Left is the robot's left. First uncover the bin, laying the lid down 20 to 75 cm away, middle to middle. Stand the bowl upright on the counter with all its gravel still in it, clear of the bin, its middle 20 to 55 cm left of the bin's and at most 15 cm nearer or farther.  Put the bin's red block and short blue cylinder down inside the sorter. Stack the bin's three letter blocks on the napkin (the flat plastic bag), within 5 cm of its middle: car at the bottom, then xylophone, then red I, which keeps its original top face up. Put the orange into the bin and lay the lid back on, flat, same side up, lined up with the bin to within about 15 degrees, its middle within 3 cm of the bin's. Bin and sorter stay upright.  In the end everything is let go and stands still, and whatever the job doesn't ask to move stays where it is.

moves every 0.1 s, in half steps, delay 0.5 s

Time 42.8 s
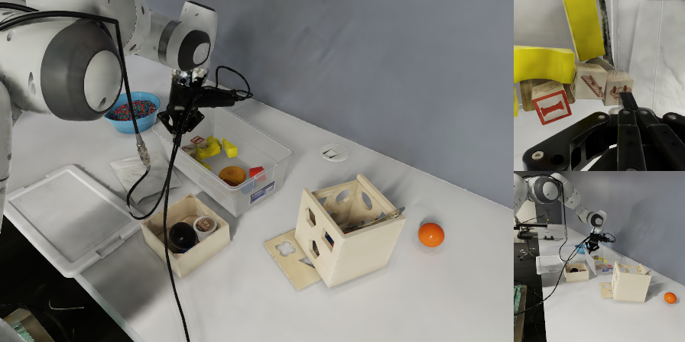C540 R444652456472595486425470441000e431548356

R499498503
hold
hold
hold
hold
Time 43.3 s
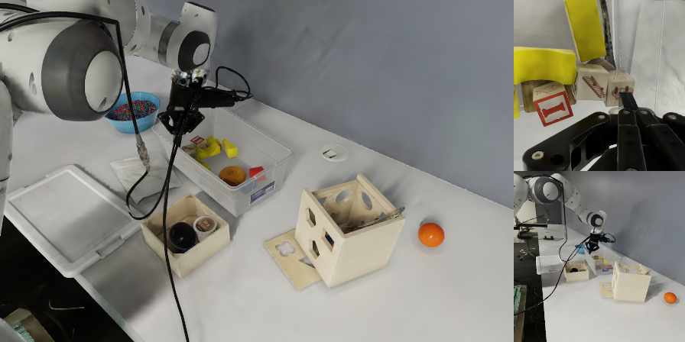C540 R444651456473595486424470442000e431548356

R496506497
R492510497498502501500
R491514495
R488516494
R491516495
R491516495
R494514496
R496512495
R496512495
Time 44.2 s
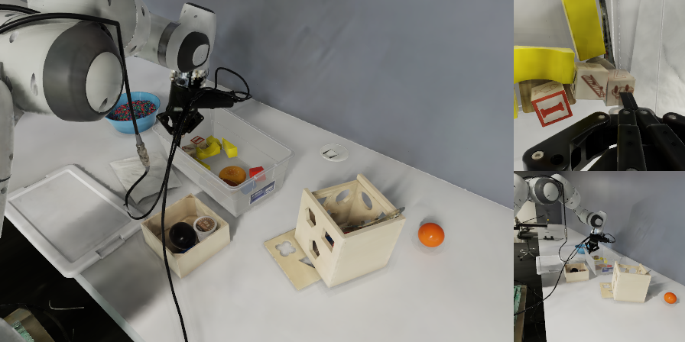C540 R443653456472595486424469443000e431549357

R497514493
R497514493
R497516493
R498516490
R499516489
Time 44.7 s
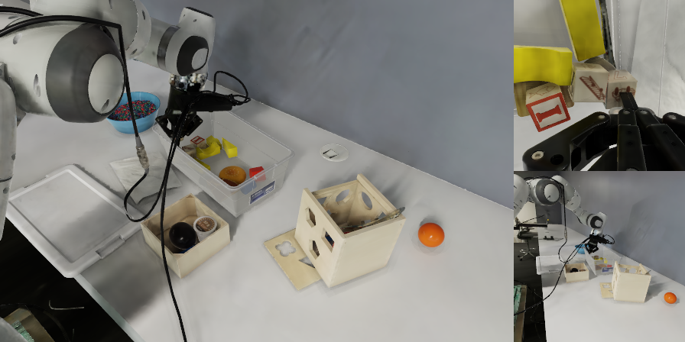C540 R443655456472595485424469443000e431550357

R504516485
R506516480
R510516475
R513516472
R516516468
R518514463
R519514460
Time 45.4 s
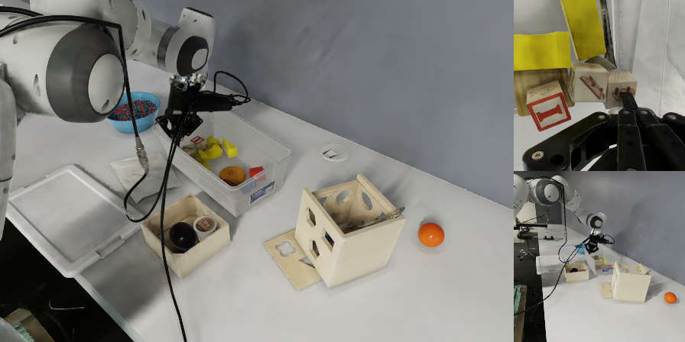C540 R443655456472595486424469443000e431550357

R519514460
R514514464
R510514466
R508514470
R506514471
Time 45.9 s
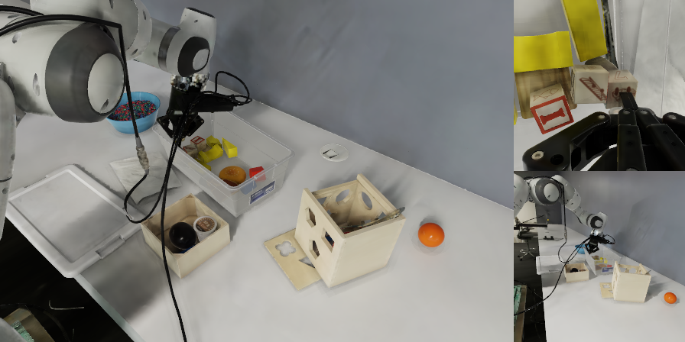C540 R444655455472595486423470444000e431549357

R506514471
R506514471
R506514471
R506514471
R506510471
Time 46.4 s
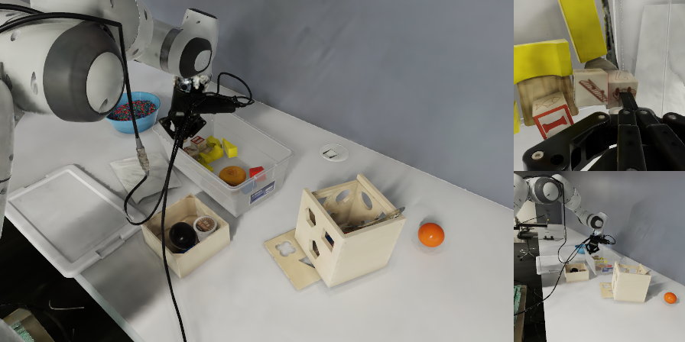C540 R445655455472595486422470445000e432548356

R507504472
R507496472
R507488472
R509484472499508503500
R509482472496518502500
R511478472495534503500
R508474474493544503500
R506472475493552503500
R504472476493556503500
R505472478493558503500
R504472480494558505500
R505474482493558503500
